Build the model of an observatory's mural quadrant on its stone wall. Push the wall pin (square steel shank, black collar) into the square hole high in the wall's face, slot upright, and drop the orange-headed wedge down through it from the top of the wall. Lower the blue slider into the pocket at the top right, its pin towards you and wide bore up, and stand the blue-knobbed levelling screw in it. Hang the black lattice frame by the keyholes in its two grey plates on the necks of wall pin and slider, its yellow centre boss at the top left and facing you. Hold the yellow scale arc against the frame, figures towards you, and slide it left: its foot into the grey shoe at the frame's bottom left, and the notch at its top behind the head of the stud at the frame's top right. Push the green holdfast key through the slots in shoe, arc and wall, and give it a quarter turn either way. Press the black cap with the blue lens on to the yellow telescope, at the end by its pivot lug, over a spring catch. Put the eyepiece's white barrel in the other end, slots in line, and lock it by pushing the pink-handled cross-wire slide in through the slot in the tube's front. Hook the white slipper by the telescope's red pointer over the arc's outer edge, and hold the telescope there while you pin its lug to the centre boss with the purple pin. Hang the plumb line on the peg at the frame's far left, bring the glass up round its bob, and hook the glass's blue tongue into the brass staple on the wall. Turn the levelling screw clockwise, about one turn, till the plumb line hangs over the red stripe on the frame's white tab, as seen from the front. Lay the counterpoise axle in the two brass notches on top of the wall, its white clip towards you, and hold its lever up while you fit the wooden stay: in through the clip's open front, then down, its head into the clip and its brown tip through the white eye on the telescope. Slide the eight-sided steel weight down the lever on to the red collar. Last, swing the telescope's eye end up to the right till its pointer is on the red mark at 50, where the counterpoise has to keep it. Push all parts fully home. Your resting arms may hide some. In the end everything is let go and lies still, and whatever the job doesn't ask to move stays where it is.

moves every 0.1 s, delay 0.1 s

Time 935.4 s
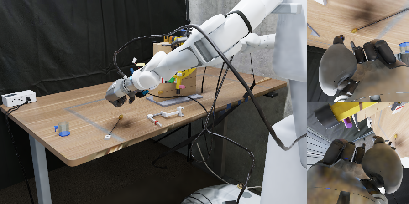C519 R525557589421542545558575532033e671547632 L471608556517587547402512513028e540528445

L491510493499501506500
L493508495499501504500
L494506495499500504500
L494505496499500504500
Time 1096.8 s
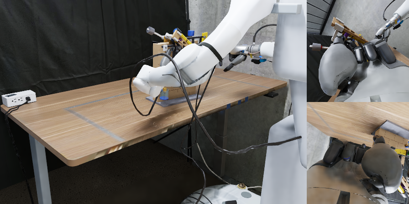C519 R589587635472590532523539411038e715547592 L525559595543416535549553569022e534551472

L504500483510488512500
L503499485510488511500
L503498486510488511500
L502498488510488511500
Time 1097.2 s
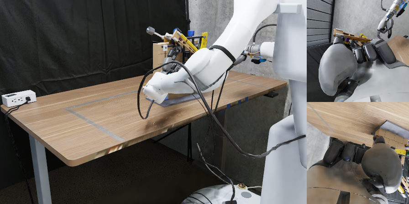C519 R589587635472590532523539411038e715547592 L526559590551419531530550581022e540553466

L502498489510488511500
L501497490510487511500
L500496491510487511500
L500496492510488511500
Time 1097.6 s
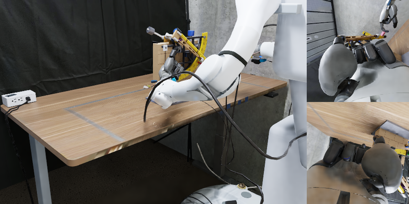C519 R589587635472590532523539411038e715547592 L527557586560425529504539592022e549557464

L499497492510488511500
L497497493510487511500
L497497493511487511500
L497497493511488512505
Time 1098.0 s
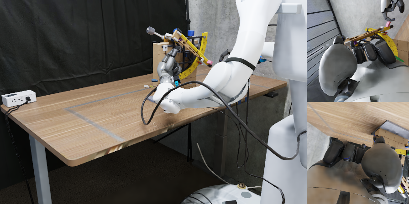C519 R589587635472590532523539411038e715547592 L526555583566431529484525596022e555562467

L497497494510488512505
L497496494511487511500
L497496494511487511500
L497498497506492506500
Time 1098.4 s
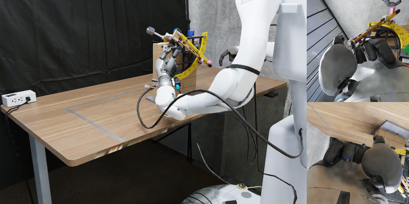C519 R589587635472590532523539411038e715547592 L526554581573439531464505593026e561566472

L496498499502497502500
L497499500
L498500500
hold
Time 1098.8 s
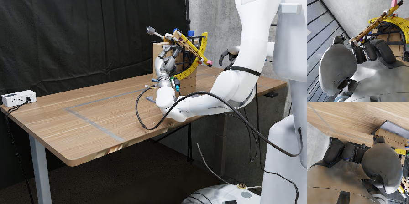C519 R589587635472590532523539411038e715547592 L526554581573439532463504593026e562568474

hold
hold
hold
hold
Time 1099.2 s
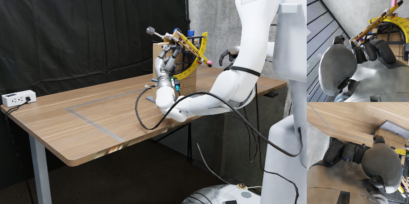C519 R589587635472590532523539411038e715547592 L526554581573439532463504593026e562568474

hold
hold
hold
hold
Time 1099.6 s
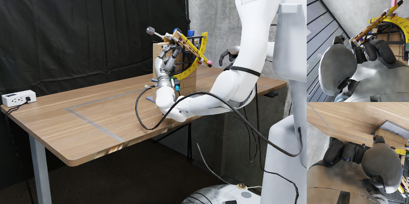C519 R589587635472590532523539411038e715547592 L525554581573439532463504593026e562568474

hold
hold
hold
hold
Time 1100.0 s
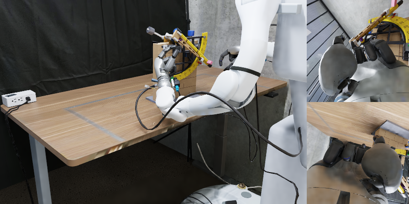C519 R589587635472590532523539411038e715547592 L525554581573439532463504593026e562568474

done
